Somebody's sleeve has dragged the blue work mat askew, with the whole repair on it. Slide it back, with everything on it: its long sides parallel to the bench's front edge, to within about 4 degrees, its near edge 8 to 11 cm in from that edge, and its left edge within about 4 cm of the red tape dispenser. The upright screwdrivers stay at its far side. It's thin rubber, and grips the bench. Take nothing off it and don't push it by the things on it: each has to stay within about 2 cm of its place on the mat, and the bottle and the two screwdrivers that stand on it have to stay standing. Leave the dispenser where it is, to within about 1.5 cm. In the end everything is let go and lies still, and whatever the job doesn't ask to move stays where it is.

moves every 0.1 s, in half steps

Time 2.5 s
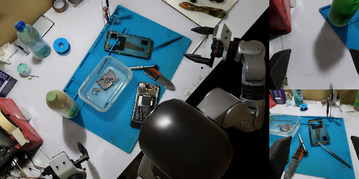C577 R542678328408526530533507594083e585680274 L450702250459561568584497554082e500682190

R498514518495502494462 L527500503498514504462
R497526535489502488462 L555500504498530507462
R496536549487504482476 L573498507497542511475
R497540551484504482494 L573492512499544514494
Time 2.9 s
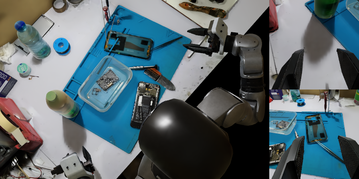C577 R541682334410534529534511594046e586679279 L459702250468561572591500541045e504677185

R498544548484504482500 L574492514499544514500
R499548547484504482500 L576496512499544514500e517450465
R499550544487504482500 L577498511496546514500e510448469
R498548545487504482500 L579500513498546513500
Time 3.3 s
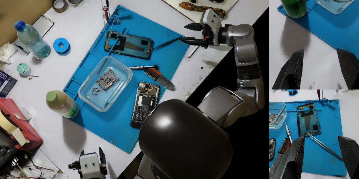C577 R541690341415545526537516592045e586678287 L472702251483561577598508516045e507669180

R498550542487504482500 L579502513499544511500
R499552538485504481500 L582506510499544511500
R500554535485504481500 L582510507498546513500
R500552535488504481500 L582514507497546511500e485472489
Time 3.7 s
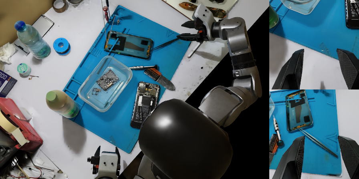C577 R540699347421556523541521589045e584676293 L485704253499561579598515490045e508664177

R502534526494502487500 L556510506498530507500e483480493
R503532519495502488500 L549514504498526504500
R502528517495502488500 L547518501498524504500
R498528518495502488500 L550520501496526504500
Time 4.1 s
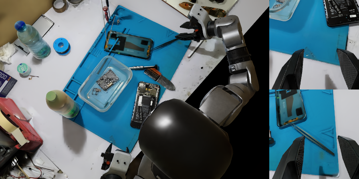C577 R540706350425563521543523587045e582676297 L493706254509562578594520473045e505662177

R499518514498500491500 L535512500499516501500
R501514513499500493500 L528512499499514501500
R499510514500500494500 L526514498499514501500
R499508514500500494500 L526518498497514500500
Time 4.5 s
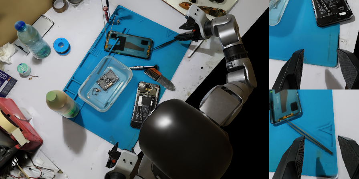C577 R540710351428566519545525586045e580676299 L497708254514563576591522465045e504663177

R499506514 L523514498497512500500
R499504514502500496500 L521512497497510500500
R498502513 L520510498497510500500
R498502513502500496500 L518510500499510499500
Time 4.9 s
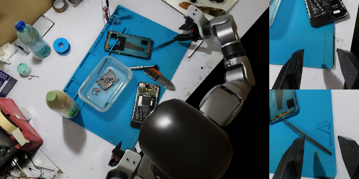C577 R540713351429568517545525585045e579676300 L499710254518564575589523460045e503664178

R498502513 L518510500499510499500
R498500513502500496500 L519510497499508499500
R499496511 L516506497
R498492510 L511502498
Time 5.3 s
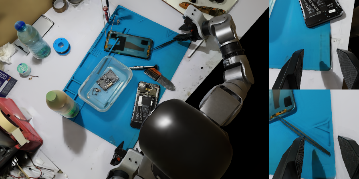C577 R540714352430570517546526585045e578676301 L500712254520564574587523456045e502665178

R498490510 L507500499
R498490510 L507500499
R498490510 L506500497
R498492507 L506500497
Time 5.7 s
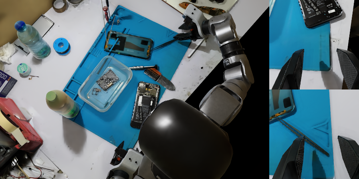C577 R540714352430570517546525585045e578676301 L501712254520564574587523456045e502665178

R498494504 L506500497
R498496504 L506500497
R500496503 L504500499
hold
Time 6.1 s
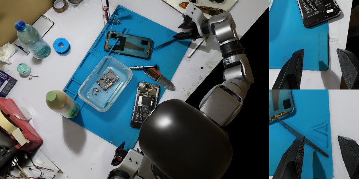C577 R540713353430570518546524586045e578675301 L501712254521565573587522456045e502665178

hold
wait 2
R501512501 L500512503
R504522502 L501520504
R504528502 L500528506
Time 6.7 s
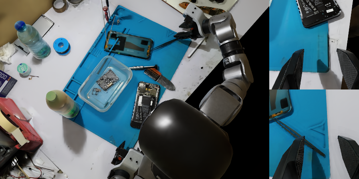C577 R541714354431569519546523586045e578676302 L501713255521564574587522455045e502666179

R501526499 L500524503
R500522497 L500520500
R500520494 L499516499
R499520493 L499514499
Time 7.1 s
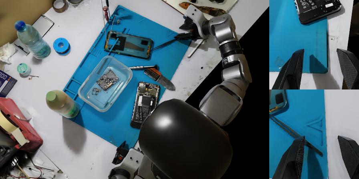C577 R542717354431570519546523586045e577676302 L502717255522565573587522455045e502667179

R499520496 L496514498
R499520496 L496514498
R499518496 L496514498
R499514493 L497508500
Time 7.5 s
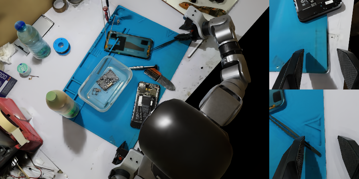C577 R542718354430569519546522586045e576676302 L502718255522564574587522455045e502668180

R498514491 L497508497
R499514490 L497508497
R499514490 L497508497
R499514490 L497508497
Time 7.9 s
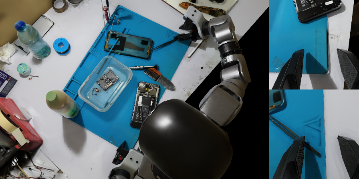C577 R542718354430569519545522586045e576676302 L502718255522563574587522455045e502668180

R499514490 L496508496
R500512492 L496508496
R500512492 L496508496
R502510493 L496508496
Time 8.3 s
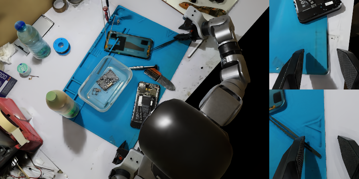C577 R541718355430568519545522587045e576677302 L502718255522563575587523455044e502669180

R502510493 L497506497
R502510493 L496506496
R502510493 L496506496
R502510493 L496506496
R502510493 L496506496
R502510493 L496506496
R502510493 L497506497
R502510493 L496506496
R502510493 L483506502496498501500
R502510493 L470506508494496503500
R502510493 L463504509495492507500
R502510493 L464502508500490508500
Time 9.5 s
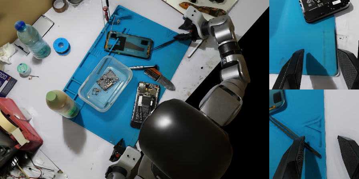C577 R541718355430568519545522587045e576677302 L499718257522564574586523455044e500670181

R502510493 L467500505501492510500
R502510493 L464498508502492511500
R502510493 L457498509501492510500
R502510493 L447498510501490510500
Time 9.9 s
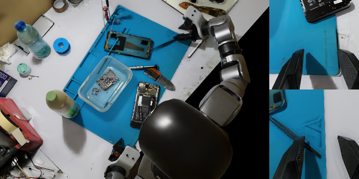C577 R541718355430568519545522587045e576677302 L498718257522564574586523454045e500671181

R502510493 L440498511502490511500
R502510493 L437498511502490511500
R502510493 L438498512504490510500
R502510493 L438498512502490509500
